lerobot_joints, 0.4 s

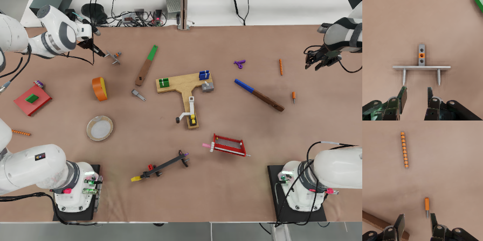R joints -6 -4 -4 -136 -2 133 4, 489 -607 210, 1 -4 -100, -17 -98 4, 39. L joints 19 35 -22 -107 -6 154 52, 693 500 88, 23 -22 -95, -67 -74 1, 32. Camera -53 19 934, 35 1 -94, 0 -100 -1
{"right_j1.pos": -5.5, "right_j2.pos": -4.2, "right_j3.pos": -4.0, "right_j4.pos": -136.0, "right_j5.pos": -2.1, "right_j6.pos": 133.1, "right_j7.pos": 3.5, "right_grip.pos": 46, "left_j1.pos": 19.5, "left_j2.pos": 34.5, "left_j3.pos": -21.7, "left_j4.pos": -107.4, "left_j5.pos": -5.8, "left_j6.pos": 154.1, "left_j7.pos": 52.1, "left_grip.pos": 38}

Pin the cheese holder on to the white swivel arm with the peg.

{"right_j1.pos": -6.6, "right_j2.pos": 0.5, "right_j3.pos": -5.1, "right_j4.pos": -141.7, "right_j5.pos": 0.8, "right_j6.pos": 143.5, "right_j7.pos": -0.7, "right_grip.pos": 46, "left_j1.pos": 25.3, "left_j2.pos": 38.7, "left_j3.pos": -25.8, "left_j4.pos": -103.7, "left_j5.pos": -8.0, "left_j6.pos": 155.9, "left_j7.pos": 60.0, "left_grip.pos": 38}
